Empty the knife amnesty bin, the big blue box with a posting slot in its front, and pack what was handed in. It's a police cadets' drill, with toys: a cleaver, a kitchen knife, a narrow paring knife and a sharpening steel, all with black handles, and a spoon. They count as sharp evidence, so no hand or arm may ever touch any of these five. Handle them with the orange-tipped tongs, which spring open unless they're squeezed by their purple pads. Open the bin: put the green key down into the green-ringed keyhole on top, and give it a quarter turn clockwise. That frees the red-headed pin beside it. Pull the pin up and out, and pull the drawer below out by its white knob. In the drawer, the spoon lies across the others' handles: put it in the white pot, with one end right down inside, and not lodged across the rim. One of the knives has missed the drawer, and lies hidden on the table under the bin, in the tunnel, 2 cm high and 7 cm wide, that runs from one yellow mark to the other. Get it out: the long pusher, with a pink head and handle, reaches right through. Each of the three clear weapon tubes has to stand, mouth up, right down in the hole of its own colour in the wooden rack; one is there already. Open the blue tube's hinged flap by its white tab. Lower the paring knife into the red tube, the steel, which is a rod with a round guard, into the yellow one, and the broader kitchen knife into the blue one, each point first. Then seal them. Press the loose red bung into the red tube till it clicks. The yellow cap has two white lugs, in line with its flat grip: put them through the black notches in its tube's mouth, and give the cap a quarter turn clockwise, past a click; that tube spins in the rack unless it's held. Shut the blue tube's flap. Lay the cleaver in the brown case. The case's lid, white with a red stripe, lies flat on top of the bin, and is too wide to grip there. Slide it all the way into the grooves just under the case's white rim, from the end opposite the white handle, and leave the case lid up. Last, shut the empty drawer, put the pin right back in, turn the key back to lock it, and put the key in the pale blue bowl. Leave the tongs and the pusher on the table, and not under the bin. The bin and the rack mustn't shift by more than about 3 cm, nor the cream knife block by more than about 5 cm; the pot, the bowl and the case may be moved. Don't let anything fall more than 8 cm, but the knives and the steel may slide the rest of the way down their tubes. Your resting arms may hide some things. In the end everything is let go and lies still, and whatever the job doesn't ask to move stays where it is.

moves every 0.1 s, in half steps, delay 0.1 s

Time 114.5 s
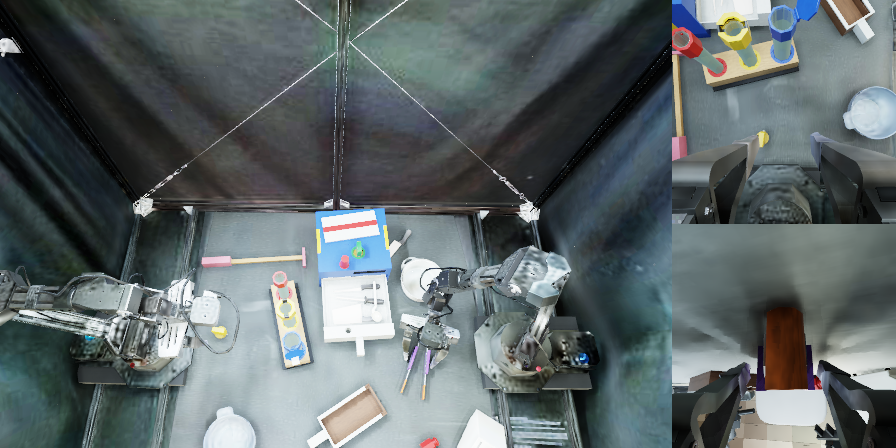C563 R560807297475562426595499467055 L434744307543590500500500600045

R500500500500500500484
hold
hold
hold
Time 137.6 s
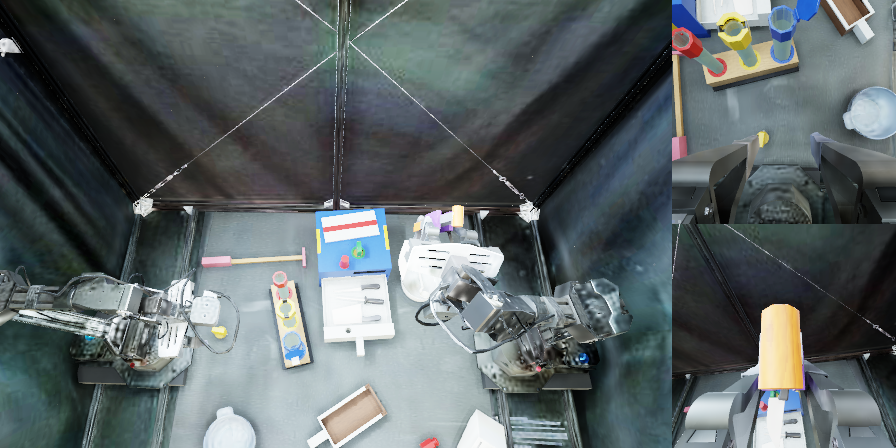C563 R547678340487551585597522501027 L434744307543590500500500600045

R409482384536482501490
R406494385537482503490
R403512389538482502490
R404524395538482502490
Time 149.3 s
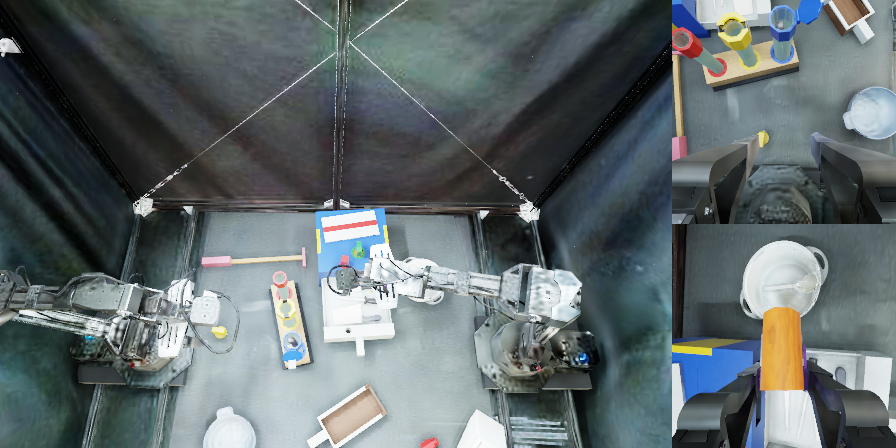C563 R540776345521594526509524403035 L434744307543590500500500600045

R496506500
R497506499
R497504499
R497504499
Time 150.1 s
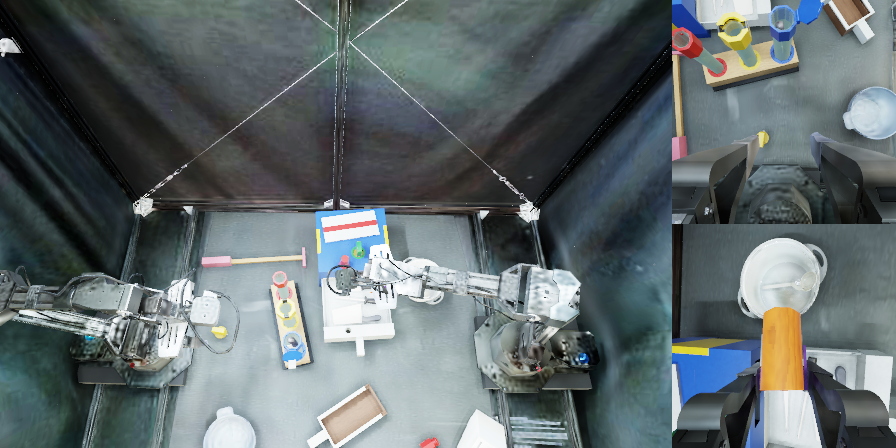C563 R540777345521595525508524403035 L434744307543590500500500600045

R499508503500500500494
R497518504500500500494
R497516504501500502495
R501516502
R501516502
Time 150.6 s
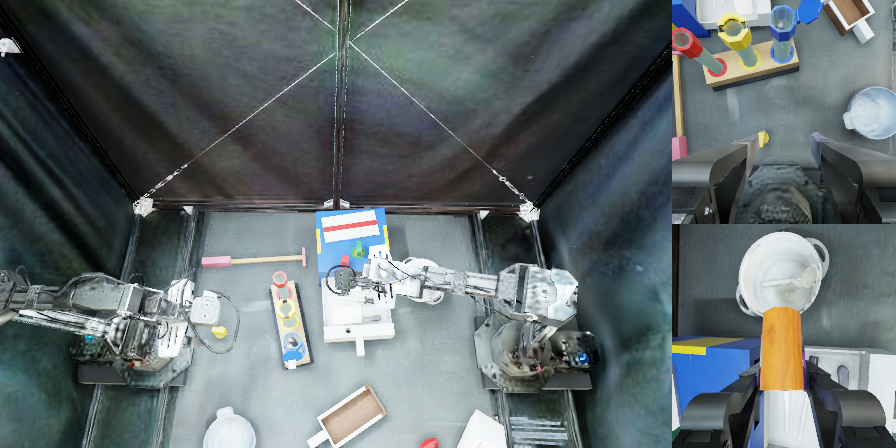C563 R539779345520595525508524403032 L434744307543590500500500600045

R499516503
R500518504500500500507
R502518504
R502518504
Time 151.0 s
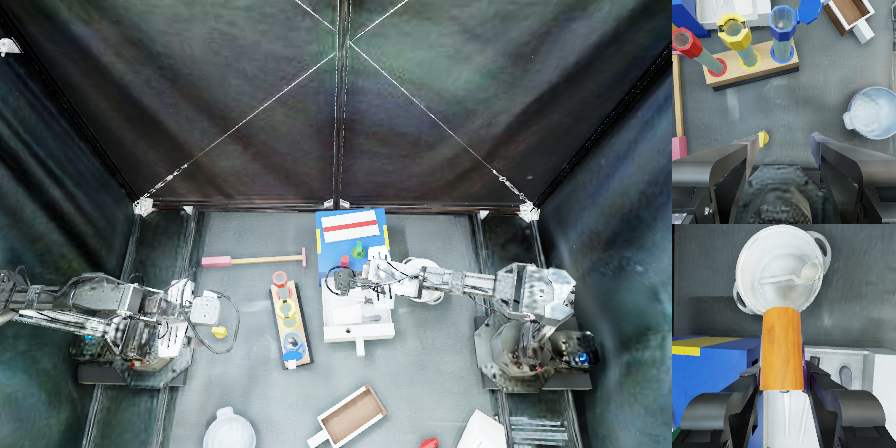C563 R539782346520595525507524403032 L434744307543590500500500600045

R503512501
R503506501
R503502501
hold
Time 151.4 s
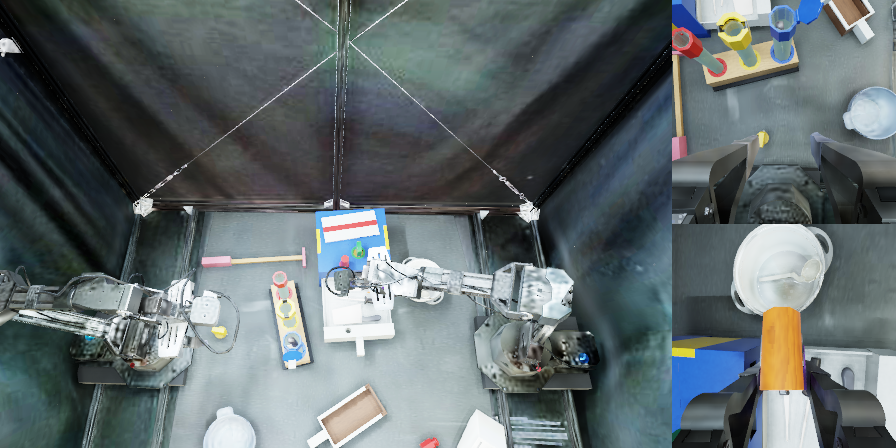C563 R539783346519595525507524403032 L434744307543590500500500600045

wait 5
R502502499500500500490
hold
R500500500500500500472
R500500500500500500474
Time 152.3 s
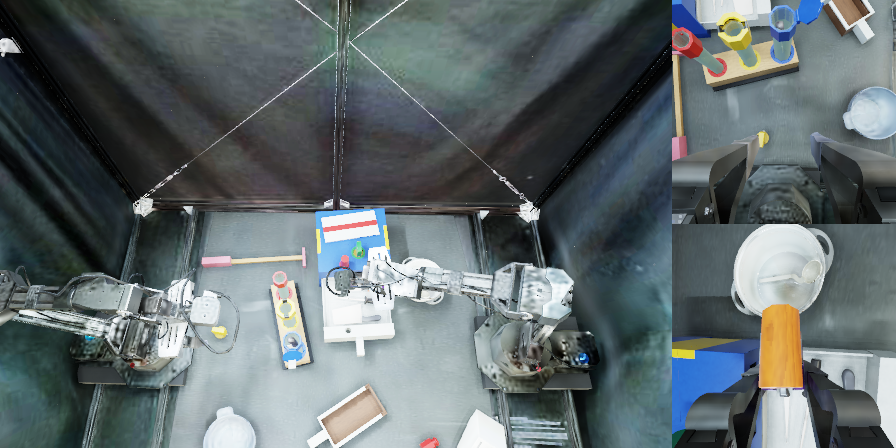C563 R539783346520595525507524403027 L434744307543590500500500600045

R500498500500500500474
R500500500500500500474
R500476496
R500452491
R496426486
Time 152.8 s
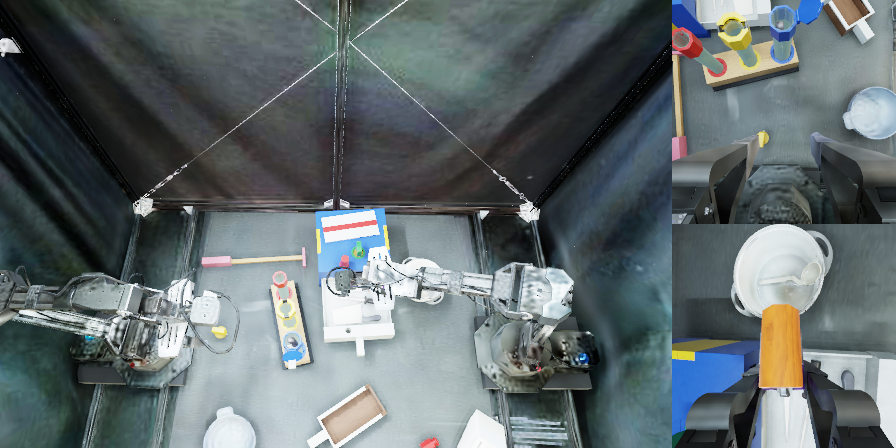C563 R540783346522594525507524403027 L434744307543590500500500600045

R487408482504496505490
R484398470513486505490
R480392458521476501490
R474382446530466499490
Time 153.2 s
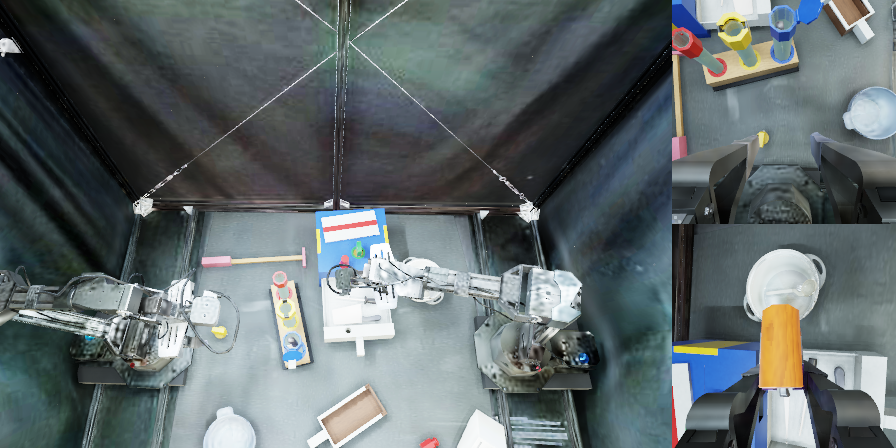C563 R540771343523593529510527404027 L434744307543590500500500600045

R469376444539458495490
R464380442543454493490
R463384445546454494490
R460394453546454494490
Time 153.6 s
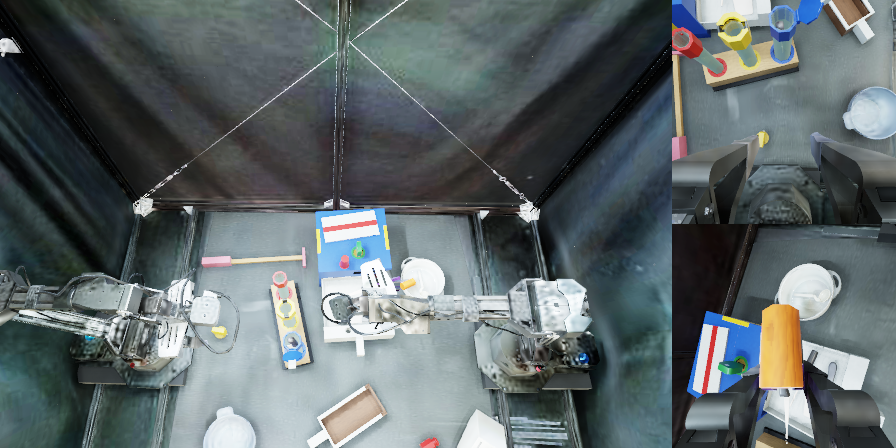C563 R536753335519582554535546418027 L434744307543590500500500600045

R456402454547454491490
R451414461547456491490
R449424462547456491490
R445432468547456491490
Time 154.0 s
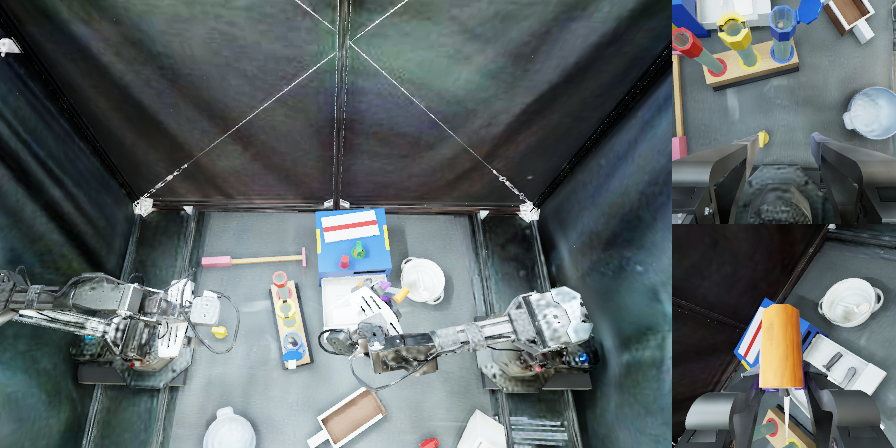C563 R529738329506562578558561446027 L434744307543590500500500600045

R444436471547456491490
R440442476547456491490
R441450479549456490490
R440460486549454488490
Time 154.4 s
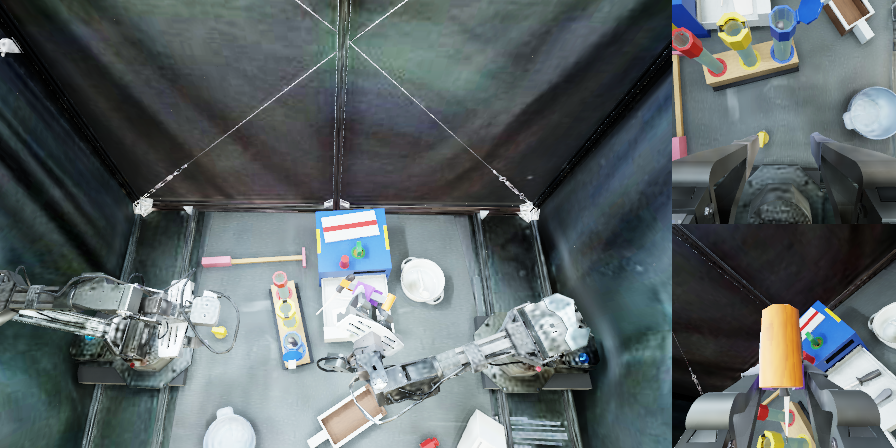C563 R520729326490542590571566477027 L434744307543590500500500600045

R440466486549454488490
R439472493548454488490
R440472495548454488490
R444474502548454488490
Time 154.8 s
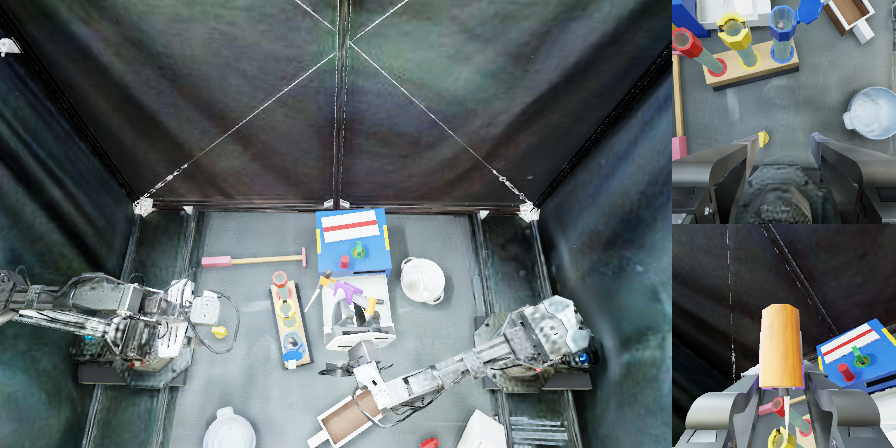C563 R508724325464515592578559521027 L434744307543590500500500600045

R446472508549454490490
R449472522547456491490
R451474528547456491490
R453478531547456491490
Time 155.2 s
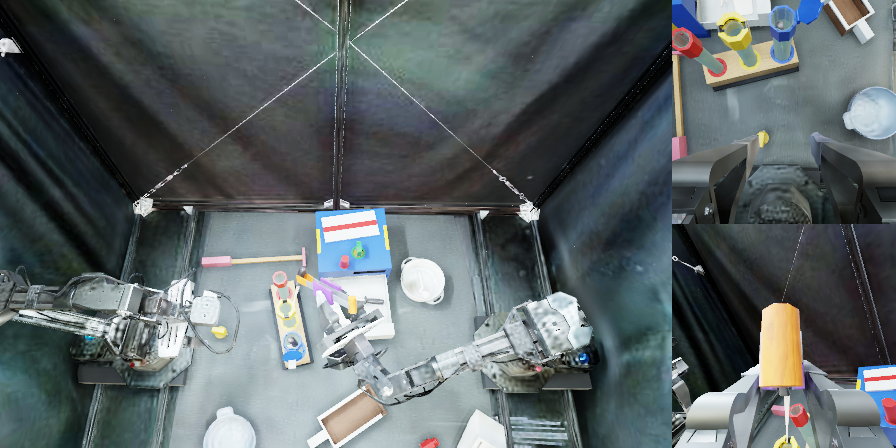C563 R496723327440495580572540557027 L434744307543590500500500600045

R456480532547458491490
R463480533543462493490
R468482531539464495490
R478484524533472495490
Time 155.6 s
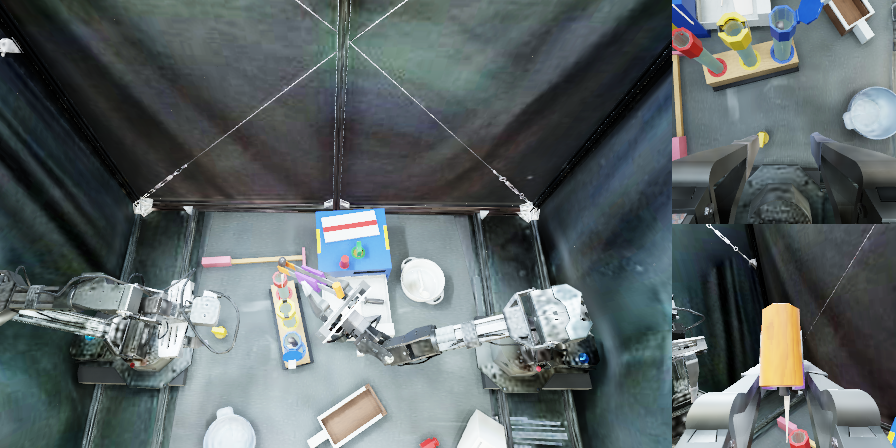C563 R487724334421483559557518580027 L434744307543590500500500600045

R484488518527478496490
R492498506517486499490
R497510499510492502490
R499506494505496502490
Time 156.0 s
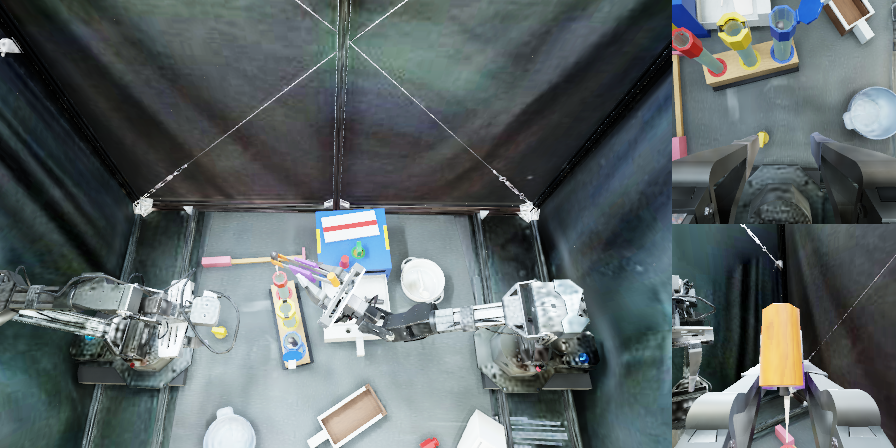C563 R484724338414479547547506588027 L434744307543590500500500600045

R499502494
R501496497
R501494497
R501492497
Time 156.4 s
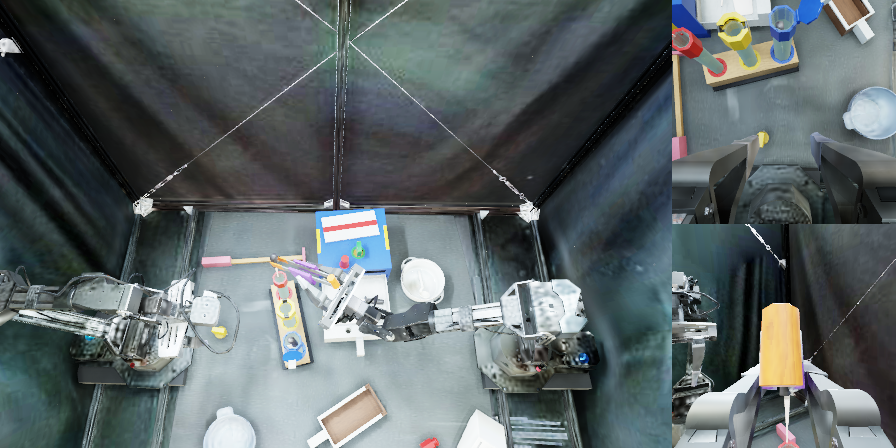C563 R484726337414479546546505589027 L434744307543590500500500600045

R501492497
R501494497
R501494497
hold
hold
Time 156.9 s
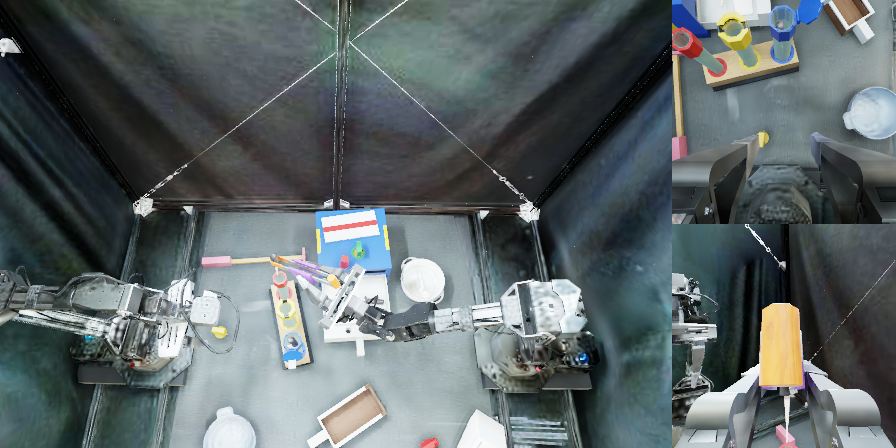C563 R484725337414478546546505589027 L434744307543590500500500600045

hold
R499504498501502497490
R499512494501504493490
R497526495499504494490
R496540491
R497550493
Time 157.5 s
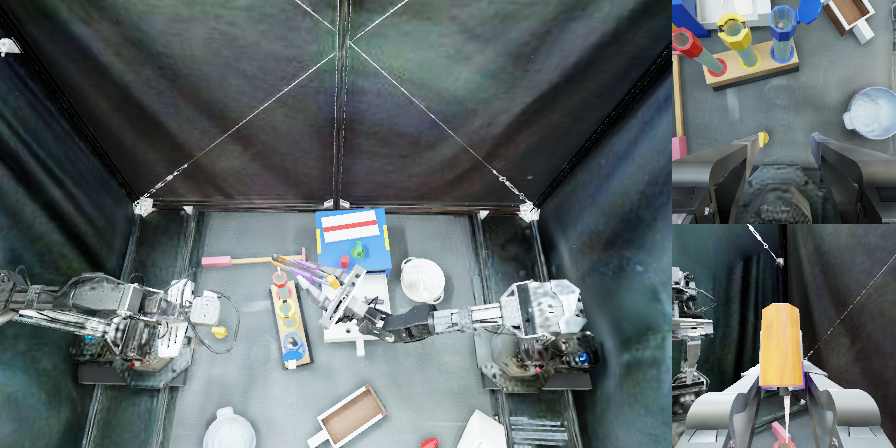C563 R485727338415480548548504587027 L434744307543590500500500600045

R499552494
R497550495
R497552495
R499550494
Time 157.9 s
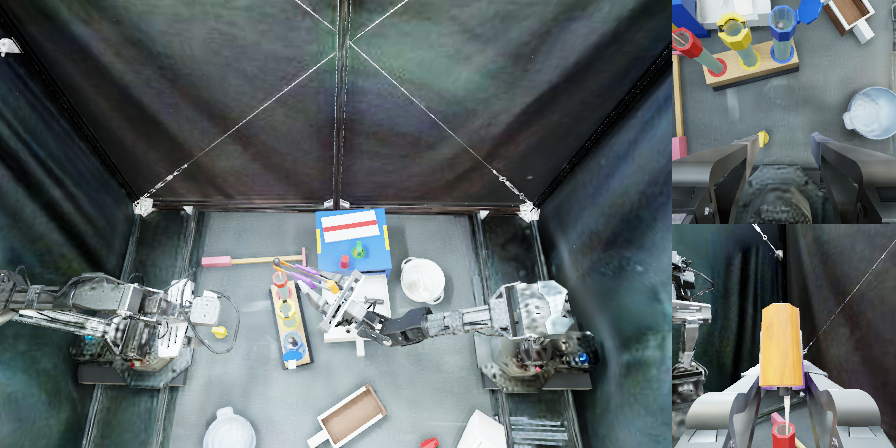C563 R484735338415480548549504587027 L434744307543590500500500600045

R499552494
R499534494
R499532494
R498532492
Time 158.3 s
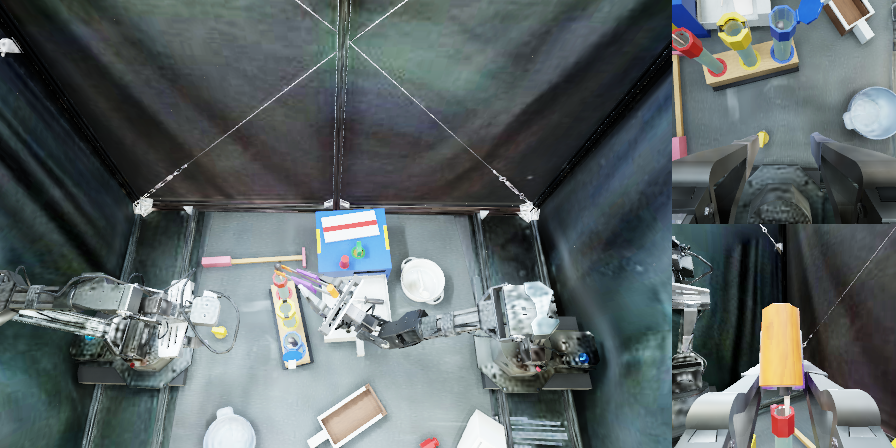C563 R484742338415480548549503587027 L434744307543590500500500600045

R499532494
R499526494
R499522494
R499522494
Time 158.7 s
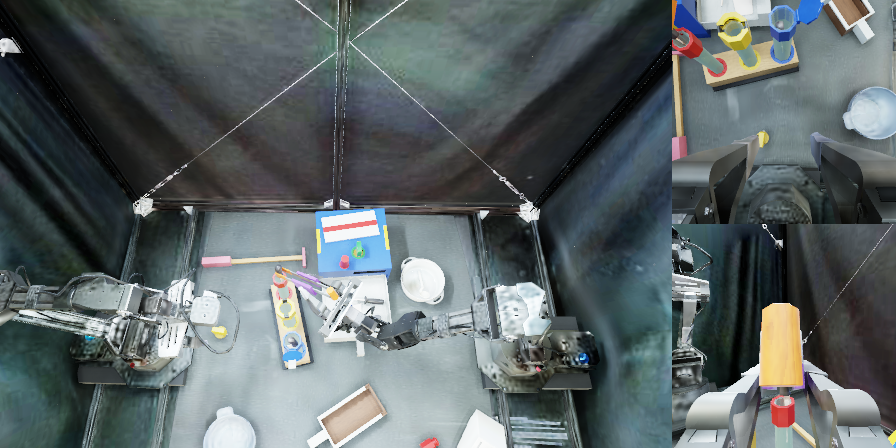C563 R484746338415480548549503587027 L434744307543590500500500600045

R499524494
R499524494
R499520494
R499516494
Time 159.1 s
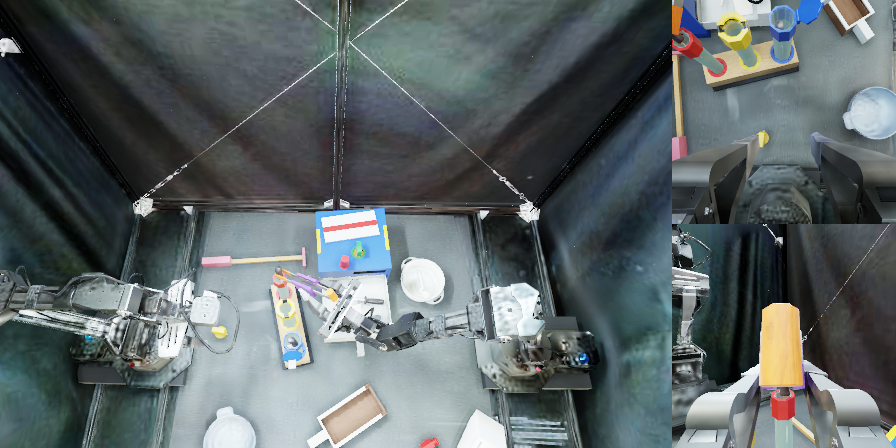C563 R484749338415480548549503587027 L434744307543590500500500600045

R501510493
R501508493
R501508493
R499506494
R500504496
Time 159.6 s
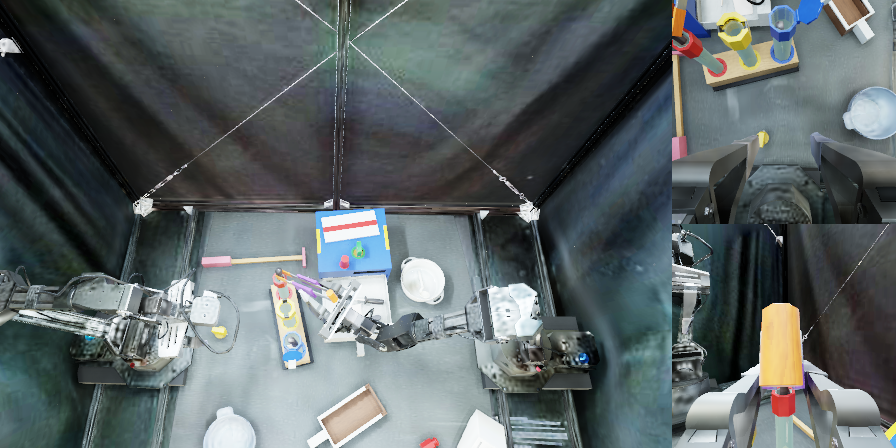C563 R484750337415480548548503587027 L434744307543590500500500600045

R500504496
hold
hold
hold
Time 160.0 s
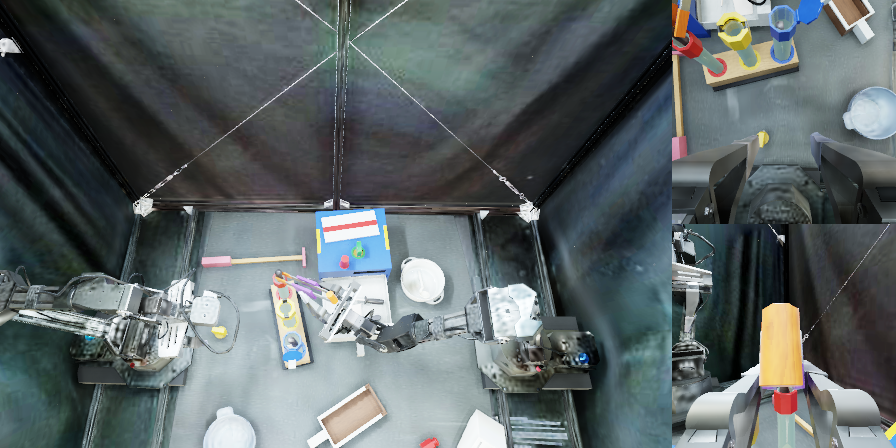C563 R484750337414480548548503588027 L434744307543590500500500600045

hold
hold
R500500500500500500514
R500500500500500500507
hold
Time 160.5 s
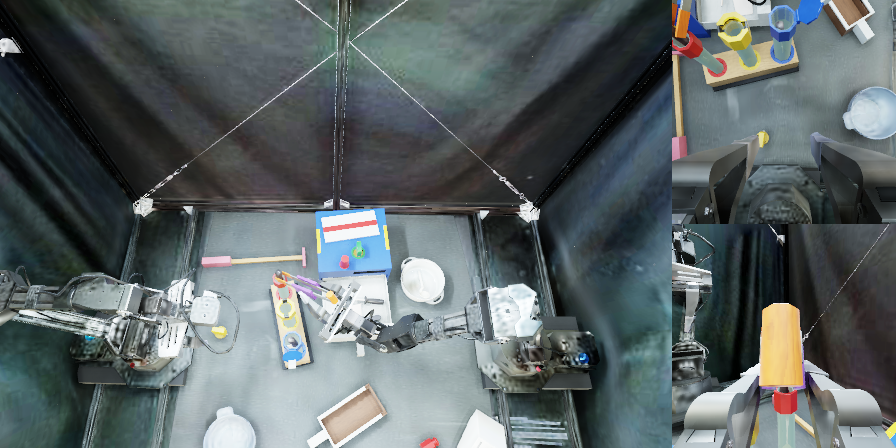C563 R484750337414480548548503588033 L434744307543590500500500600045

hold
hold
hold
R500474500
R500448500
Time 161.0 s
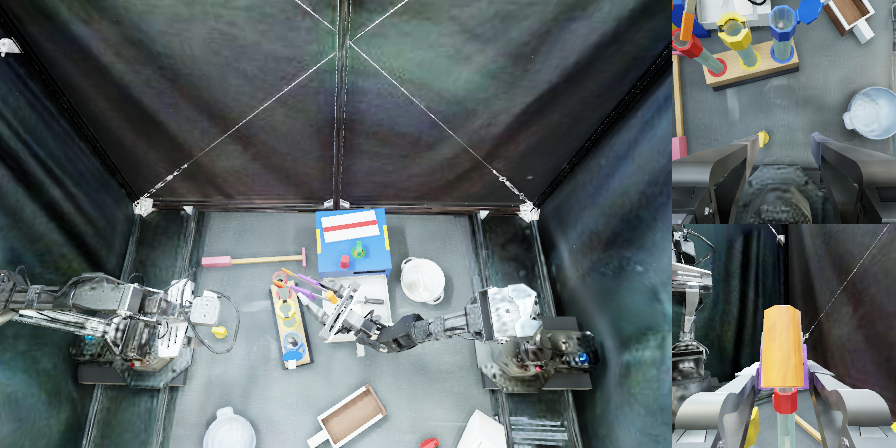C563 R484750337414481548548503588036 L434744307543590500500500600045

R504418494500498500500
R507398488500496500500
R516414468498490492500
R525434450498484486500
